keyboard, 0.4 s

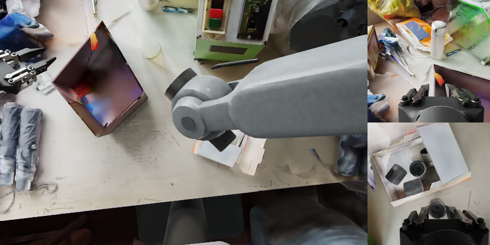R 27 644 29, 1 100 -1, -70 0 -71, 36. L -322 515 173, 52 61 60, 78 -5 -63, 35. Camera 699, -1 100 3, 100 1 0

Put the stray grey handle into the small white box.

R> d32 r52 s6 q4 x7
